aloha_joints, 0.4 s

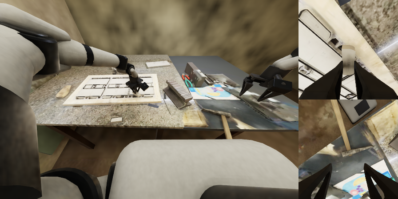R joints -98 71 -97 -62 8 -77 -76, 346 -420 195, -13 9 -99, 58 82 0, 64. L joints -89 35 -93 -74 5 -11 -62, 530 154 71, 2 0 -100, -77 64 -1, 22. Torso joints 694. Base. Camera 63 59 468, 70 0 -72, -1 -100 0
[-1.546, 0.606, -1.632, -1.300, 0.082, -0.185, -1.084, 0.24, -1.712, 1.242, -1.692, -1.076, 0.137, -1.341, -1.325, 0.71, 0.694, 0.000, 0.000, 0.000]

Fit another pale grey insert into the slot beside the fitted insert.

[-1.530, 0.609, -1.607, -1.349, 0.191, 0.137, -1.107, 0.13, -1.712, 1.242, -1.692, -1.076, 0.137, -1.341, -1.325, 0.72, 0.694, 0.000, 0.000, 0.000]
